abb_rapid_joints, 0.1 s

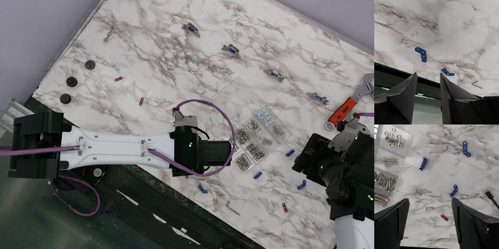R joints 6 86 64 -41 -1 0, 328 -270 123, 45 5 -89, 10 -99 0, 58. L joints -59 108 75 -56 0 -94, 151 -9 51, 2 -2 -100, 59 -81 3, 31. Camera 149 -12 770, 15 10 -98, 52 -85 -1
T_ROB_R: MoveAbsJ [5.9,86.2,63.9,-40.9,-0.6,0.2], vmax, fine, tool0;
T_ROB_R: g_MoveTo 57.7;
T_ROB_L: MoveAbsJ [-59.1,107.7,75.4,-56.4,0.4,-94.4], vmax, fine, tool0;
T_ROB_L: g_MoveTo 30.8;

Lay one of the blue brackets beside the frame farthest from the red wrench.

T_ROB_R: g_MoveTo 58.3;
T_ROB_L: MoveAbsJ [-59.2,107.9,74.6,-57.2,0.6,-95.3], vmax, fine, tool0;
T_ROB_L: g_MoveTo 30.3;
